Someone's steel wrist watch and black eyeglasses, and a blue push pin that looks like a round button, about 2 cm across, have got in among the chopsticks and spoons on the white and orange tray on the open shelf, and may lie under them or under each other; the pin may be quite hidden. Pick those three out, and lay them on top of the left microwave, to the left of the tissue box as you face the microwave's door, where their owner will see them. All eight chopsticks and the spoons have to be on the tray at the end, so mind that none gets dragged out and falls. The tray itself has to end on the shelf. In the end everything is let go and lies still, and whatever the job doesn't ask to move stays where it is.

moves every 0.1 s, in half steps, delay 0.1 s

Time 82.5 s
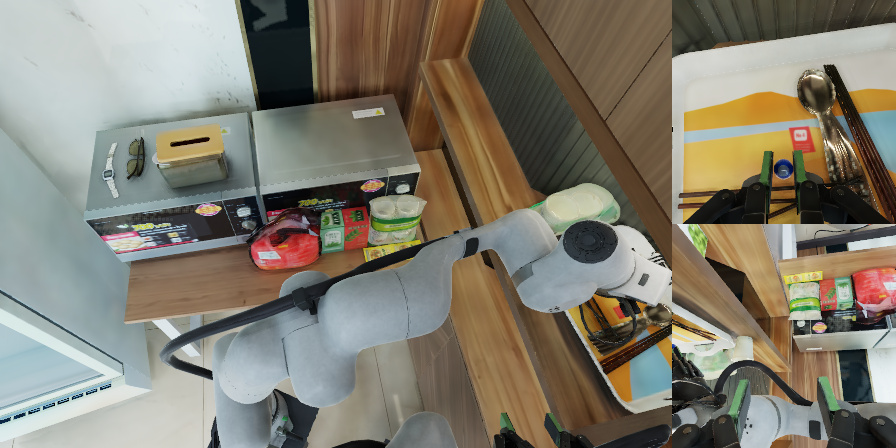C559 R573682275504567574400504501057e482710236 L646711338561578512517501401017e491681305

L478488498499500494490
L477490499
L478500498
L483512498
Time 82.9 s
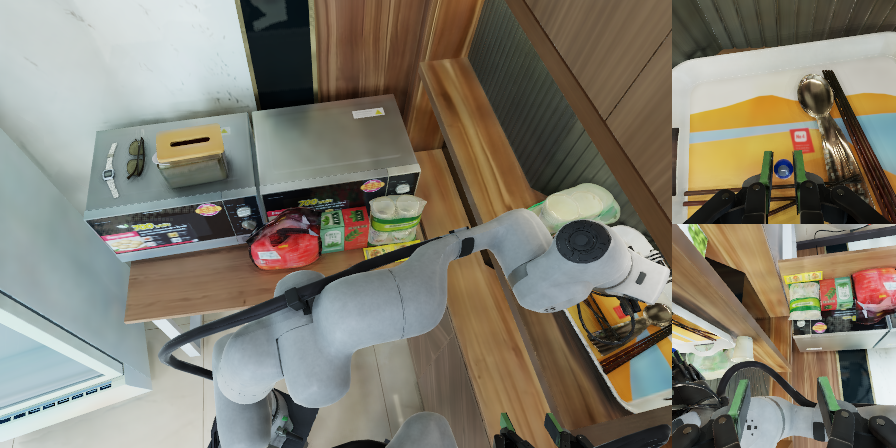C559 R573682275504567574400504501057e482710236 L644707339564576512518501402017e489680305

L492518497
L502516499
L506510499
L507502501
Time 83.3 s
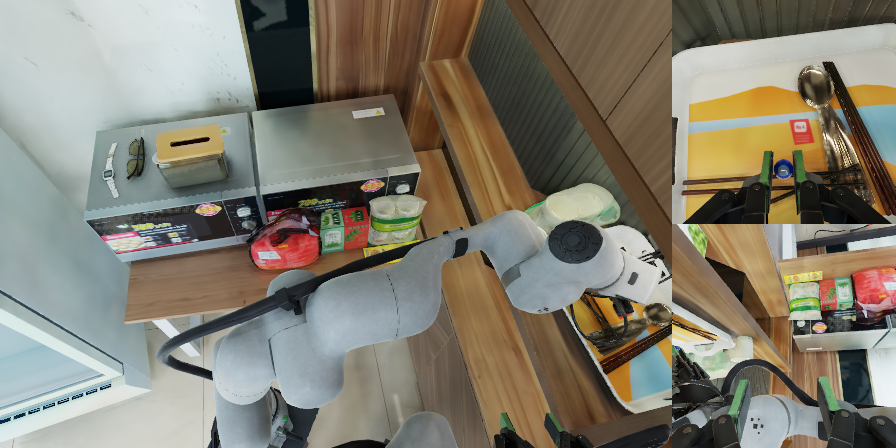C559 R573682275504567574400504501057e482710236 L642709338563577511518500402017e487678305

L507498501
L507496501
L507496501
L507496501
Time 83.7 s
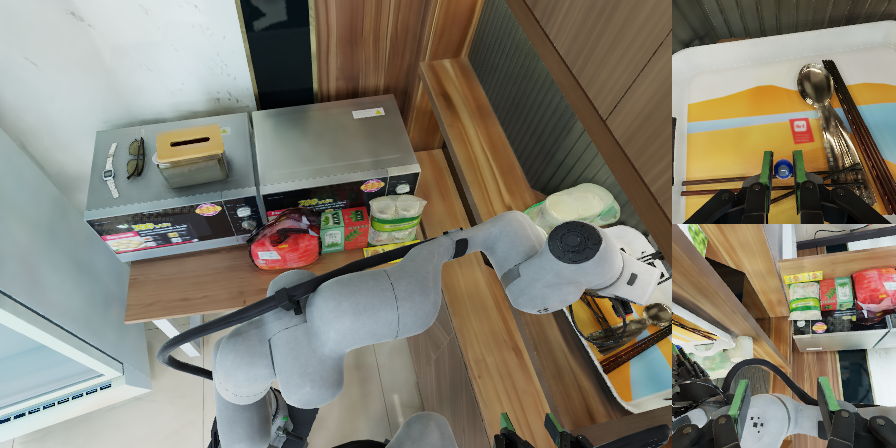C559 R573682275504567574400504501057e482710236 L642709338563577511517501401017e487679305

L507496501
L507498501
L507498501
L507500501
L505500502
L504502500
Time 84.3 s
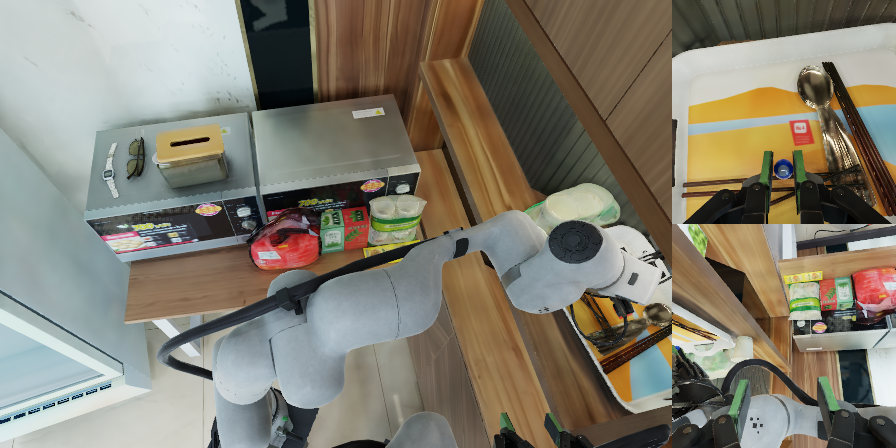C559 R573682275504567574400504501057e482710236 L643709338563576511517501401017e487679305

hold
hold
hold
hold
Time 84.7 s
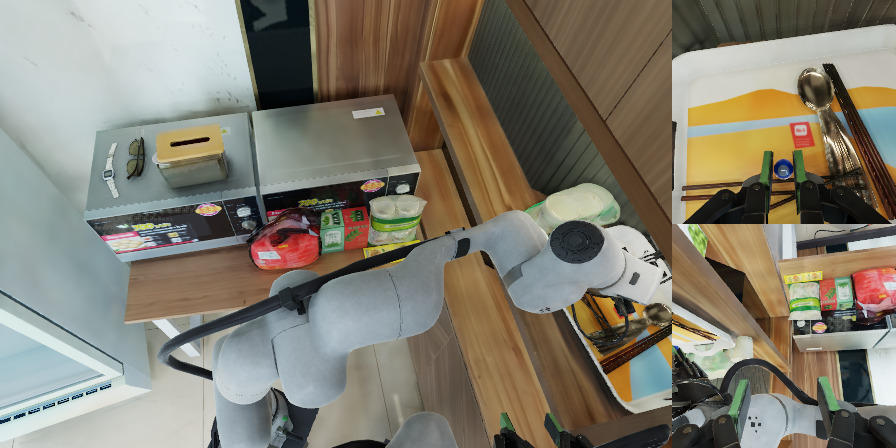C559 R573682275504567574400504501057e482710236 L643709338564576511517501401017e487679305

hold
L478482534501496502490e486494503
L421438630504482500490e455480513
L324376754508464498490e408462519
L332388727507468501490e410462514
L364420649504478503490e425468503
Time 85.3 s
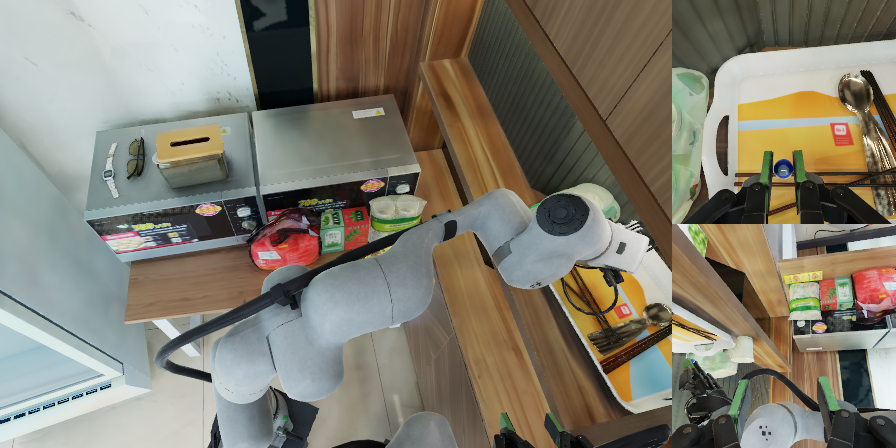C559 R573682275504567574400504501057e482710236 L631697366563575522529503404017e483677307

L294398672503470501490e397462493
L347436613500478500490e420472490
L219394705502460499490e373464483
L271424644500470500490e396470478
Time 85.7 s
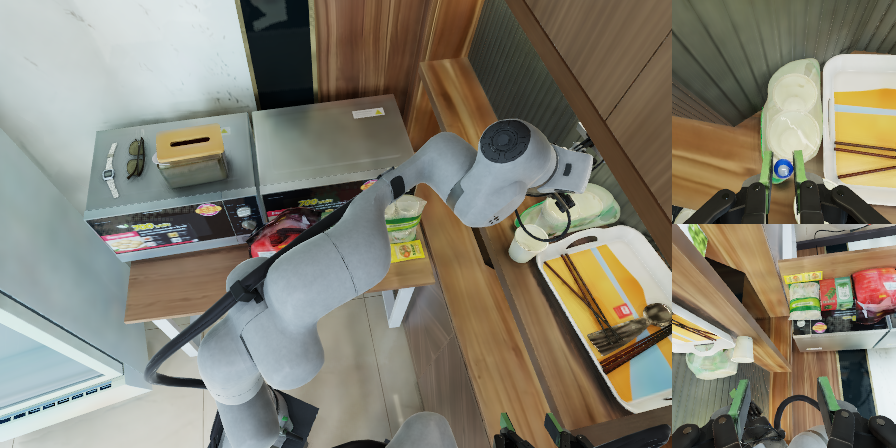C559 R573682275504567574400504501057e482710236 L606682391560573532543505410017e471673309

L168398673498458496490e361470463
L254436600496472497490e390478463
L189428605494464494490e372482450
L282464554493478495490e403488458
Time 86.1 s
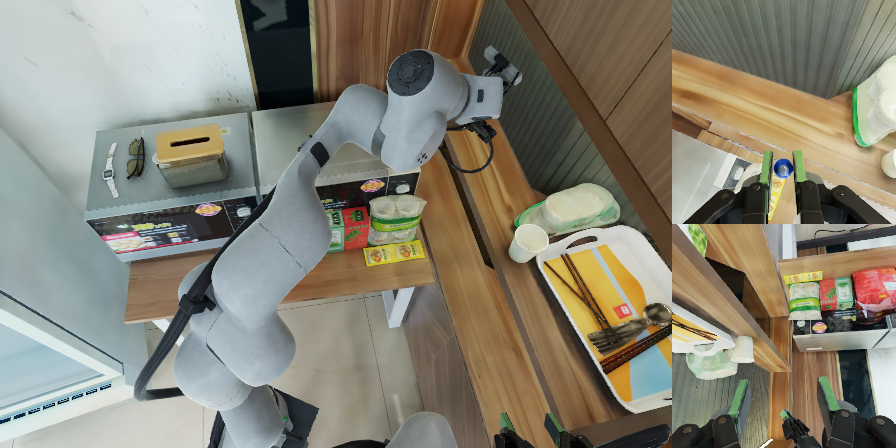C559 R573682275504567574400504501057e482710236 L564665416554571545559505420017e457670307

L258464551494474492490e401494450
L300480529494480492490e417496454
L362496512494486497490e439498462
L425510495495494498490
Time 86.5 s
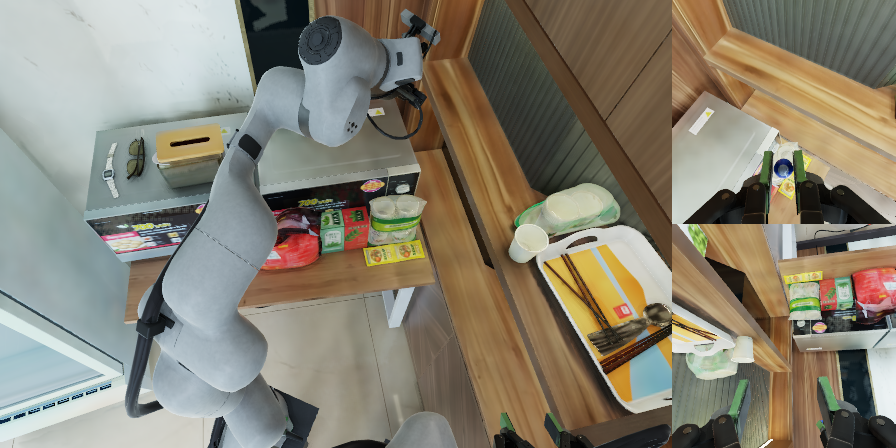C559 R573682275504567574400504501057e482710236 L532657425550570551569502428017e447669302

L476520485
L495524487
L497522490
L495518491
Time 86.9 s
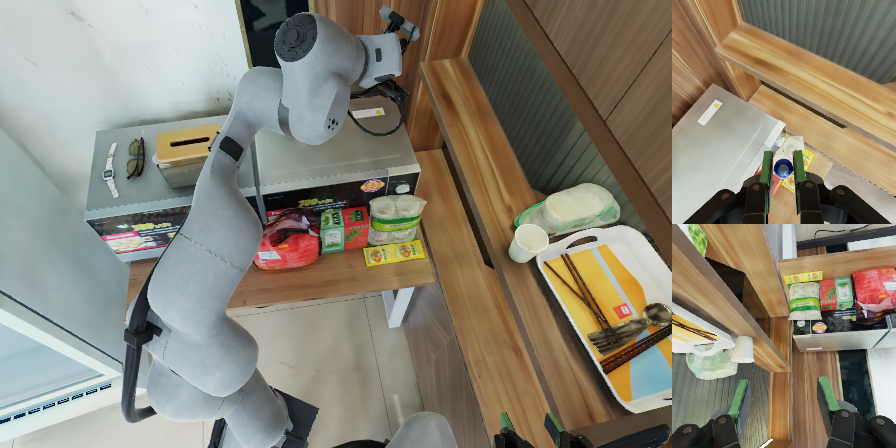C559 R573682275504567574400504501057e482710236 L530658425550571550569501428017e444669301

L494512492
L494506492
L494502492
L497498495
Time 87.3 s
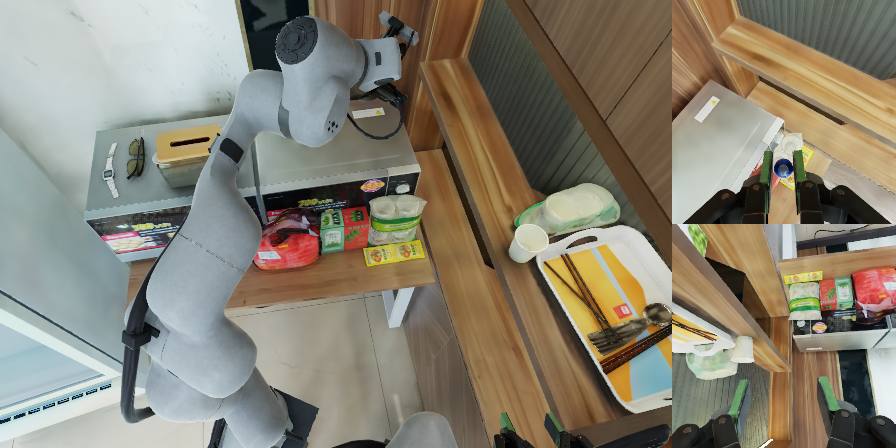C559 R573682275504567574400504501057e482710236 L529660423550571549569500428017e443669300

hold
hold
L503500505
L501500506
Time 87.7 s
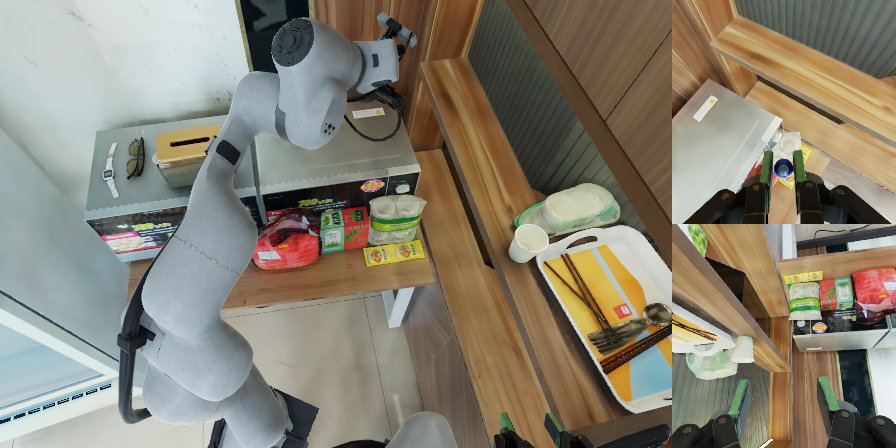C559 R573682275504567574400504501057e482710236 L529660423551571548569500427017e442669299

L501500506
L498500505
L498498505
L500500504
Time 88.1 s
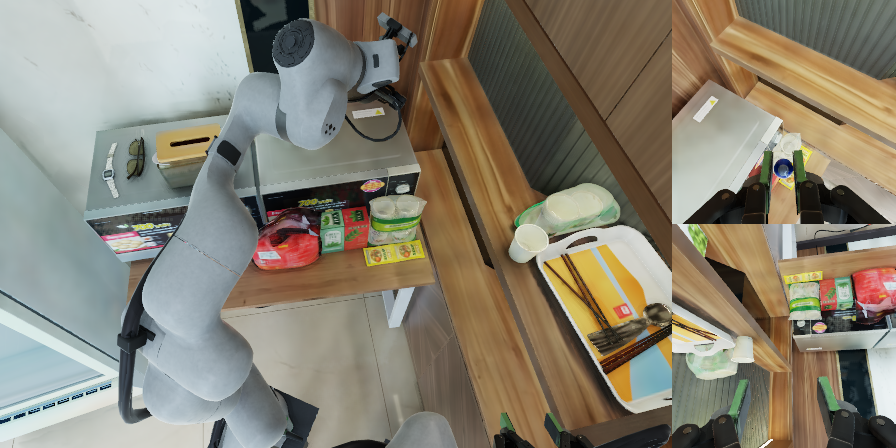C559 R573682275504567574400504501057e482710236 L529660423551571549569500428017e443669299

hold
hold
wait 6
L464510526498494501490e498500501
L368546583498480505490e489502501
